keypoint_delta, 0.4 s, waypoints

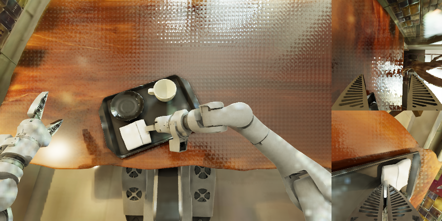R -84 723 237, -64 75 16, -76 -58 -29, 8. L -436 603 281, -6 47 88, -4 -88 47, 119. Camera 753, -1 91 41, 100 1 0

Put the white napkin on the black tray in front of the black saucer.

R515485506510507503491493496 L500500500499496502500504498
